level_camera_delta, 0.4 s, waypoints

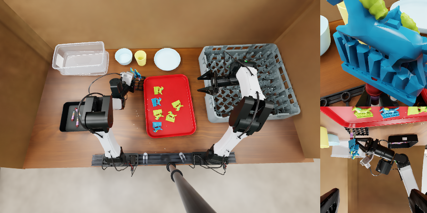R 210 697 348, -89 45 6, -9 -4 -100, 67. L -170 837 463, 37 36 85, 91 4 -41, 10. Camera 895, 0 95 31, 100 0 0

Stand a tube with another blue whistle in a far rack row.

R500500500500501500501 L500509506501502503493
